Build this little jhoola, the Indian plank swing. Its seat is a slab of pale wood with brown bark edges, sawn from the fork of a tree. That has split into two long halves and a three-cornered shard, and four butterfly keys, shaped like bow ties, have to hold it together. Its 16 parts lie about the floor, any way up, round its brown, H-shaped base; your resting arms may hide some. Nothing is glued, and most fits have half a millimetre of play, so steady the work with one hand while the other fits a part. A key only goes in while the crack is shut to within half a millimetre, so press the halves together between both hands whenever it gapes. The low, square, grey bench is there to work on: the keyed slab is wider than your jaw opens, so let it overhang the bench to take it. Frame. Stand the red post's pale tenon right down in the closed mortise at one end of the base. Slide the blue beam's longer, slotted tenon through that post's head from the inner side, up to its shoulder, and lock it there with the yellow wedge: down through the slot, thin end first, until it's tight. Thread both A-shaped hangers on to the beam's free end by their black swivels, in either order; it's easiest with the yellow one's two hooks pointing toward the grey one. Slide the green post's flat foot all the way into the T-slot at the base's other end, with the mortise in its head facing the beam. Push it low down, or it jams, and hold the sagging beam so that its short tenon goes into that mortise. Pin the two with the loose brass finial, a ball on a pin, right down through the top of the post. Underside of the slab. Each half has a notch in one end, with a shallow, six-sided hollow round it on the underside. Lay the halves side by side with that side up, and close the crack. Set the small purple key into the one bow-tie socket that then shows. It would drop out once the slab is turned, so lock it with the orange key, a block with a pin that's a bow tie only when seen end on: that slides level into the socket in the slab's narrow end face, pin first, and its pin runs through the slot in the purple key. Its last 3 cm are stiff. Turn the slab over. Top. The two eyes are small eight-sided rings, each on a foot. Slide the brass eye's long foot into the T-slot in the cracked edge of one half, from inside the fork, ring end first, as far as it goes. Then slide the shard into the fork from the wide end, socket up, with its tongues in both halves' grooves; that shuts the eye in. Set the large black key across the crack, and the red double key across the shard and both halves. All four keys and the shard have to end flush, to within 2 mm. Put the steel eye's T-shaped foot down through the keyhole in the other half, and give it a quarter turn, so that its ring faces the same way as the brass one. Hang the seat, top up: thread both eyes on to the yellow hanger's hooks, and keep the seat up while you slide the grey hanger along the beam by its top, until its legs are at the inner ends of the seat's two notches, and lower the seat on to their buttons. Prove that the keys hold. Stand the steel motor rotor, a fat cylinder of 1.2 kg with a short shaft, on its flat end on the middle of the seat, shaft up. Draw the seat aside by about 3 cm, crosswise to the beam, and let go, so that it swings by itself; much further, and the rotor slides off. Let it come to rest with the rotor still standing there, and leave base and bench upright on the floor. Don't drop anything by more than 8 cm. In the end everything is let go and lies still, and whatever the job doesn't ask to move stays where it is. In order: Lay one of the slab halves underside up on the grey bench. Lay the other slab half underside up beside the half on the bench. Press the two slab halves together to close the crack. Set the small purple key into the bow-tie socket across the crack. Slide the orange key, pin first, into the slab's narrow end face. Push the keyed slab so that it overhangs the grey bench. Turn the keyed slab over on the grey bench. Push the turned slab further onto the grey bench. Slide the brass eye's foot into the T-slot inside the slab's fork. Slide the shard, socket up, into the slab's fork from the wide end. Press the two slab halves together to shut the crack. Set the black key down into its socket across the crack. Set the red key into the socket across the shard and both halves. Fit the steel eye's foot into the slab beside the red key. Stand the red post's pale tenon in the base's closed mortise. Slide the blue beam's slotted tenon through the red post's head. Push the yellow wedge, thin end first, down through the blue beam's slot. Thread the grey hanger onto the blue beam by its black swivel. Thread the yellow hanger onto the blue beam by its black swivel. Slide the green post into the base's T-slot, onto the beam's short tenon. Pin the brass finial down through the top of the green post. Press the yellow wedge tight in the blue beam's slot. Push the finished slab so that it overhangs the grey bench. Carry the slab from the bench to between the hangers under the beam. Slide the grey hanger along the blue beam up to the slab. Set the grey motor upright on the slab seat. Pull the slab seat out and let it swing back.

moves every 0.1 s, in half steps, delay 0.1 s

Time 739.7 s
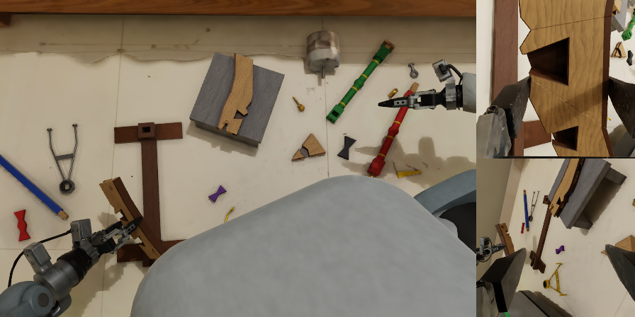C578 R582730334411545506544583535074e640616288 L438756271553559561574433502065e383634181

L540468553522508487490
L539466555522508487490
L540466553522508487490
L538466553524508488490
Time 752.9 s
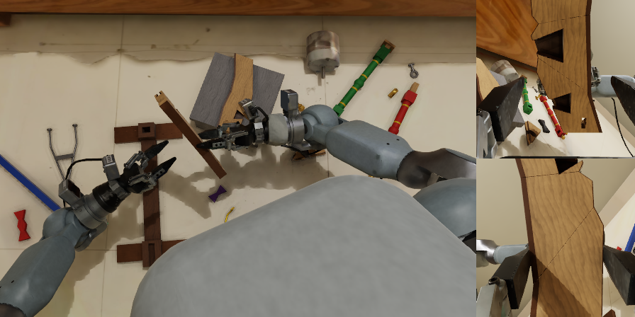C578 R475730312403484481477581554062e603689278 L464729307580485558535432435077e397672203

hold
R506496507508494496490 L475500482496498505500
R515492512517488494490 L451500465492496510500
R518488520522484493490 L438502454489494513500
R516486519521484495490 L447498454489494511500
R515488516522484493490 L451498454489494511500
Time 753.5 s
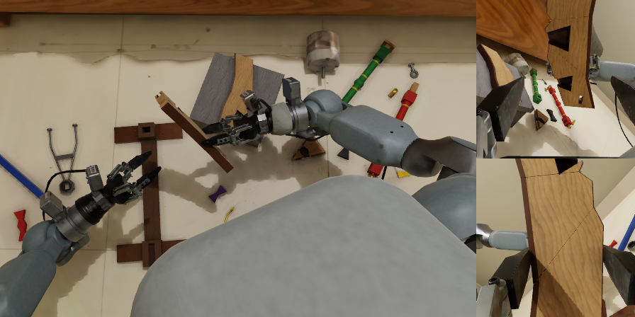C578 R478729314405490472474575560062e604687283 L454729301579494562542431440077e392665196

R517490517522484493490 L448498455489494511500
R516486519522484493490 L447498454489494511500
R516488519522484493490 L447498454489494511500e488450457
R518490520521484495490 L447498454489496511500e489450460
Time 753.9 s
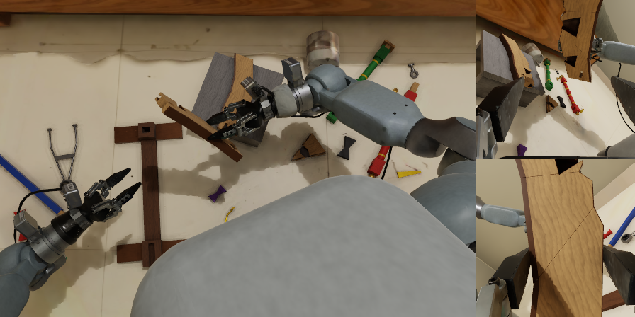C578 R481727317408500460471567568062e604682290 L443729291576506565550431448077e388653188

R520490520521484495490 L447500454489496511500
R523492525524486494490e506464547 L444500456489494511500
R523492525524486494490e506460547 L447500454488494510500
R524494526522484493490 L447500453489494513500
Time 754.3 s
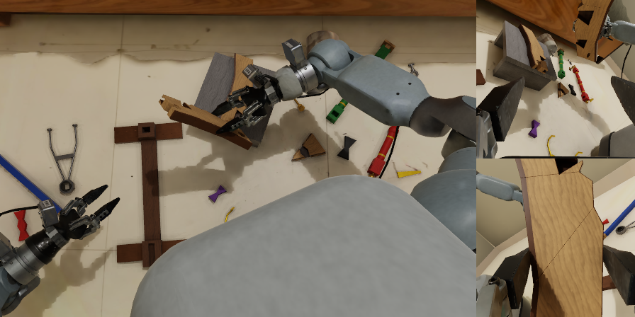C578 R486725321413510451465558574062e605677298 L431729282572517567558432455077e385642182

R525496524522484493490 L447502453489494513500
R527496529522486493490 L447502453488494510500
R529496532522486493490 L447502453488494510500
R530498533522486493490e498460540 L445502452489496511500
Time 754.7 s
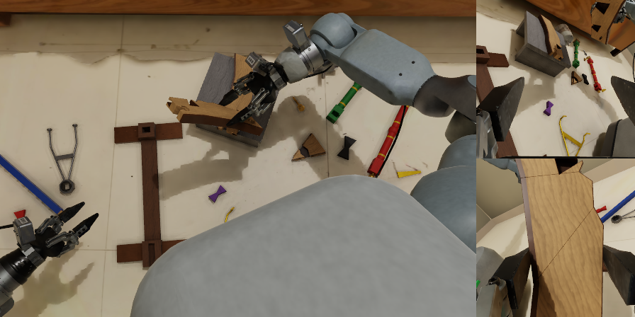C578 R491724325420521444459548577062e605671305 L419729273567528569565434463077e384631178

R530498535522486493490e500456540 L447502453489496511500
R540500541527482491490 L467502473493496508500
R546502547531478490490 L489502489
R551508553533478491490 L506500500
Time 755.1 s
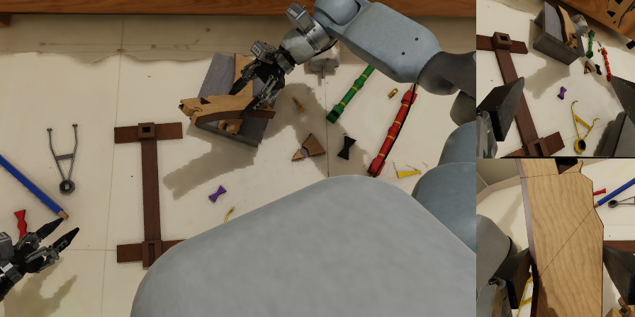C578 R498724331429535439451537579062e604664312 L411729266563536569571436469077e384623176

R549514552531478490490
R546528547531478490490e486444544
R545538546531478490490
R540552541529480490490
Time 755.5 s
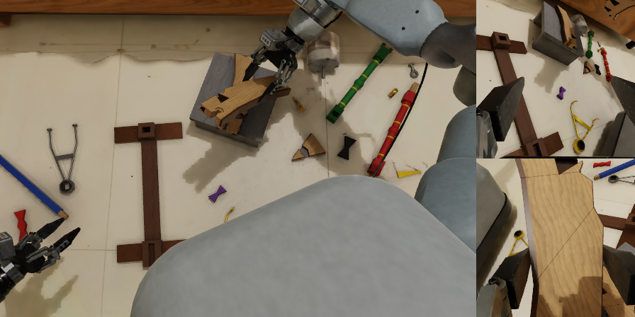C578 R508729340442553438439522576062e601655319 L411729266563536569570436469077e384623176

R532558533529480492490
R518542522519486494490
R512546519517488494490e485480518
R515560523522486493490e482480521
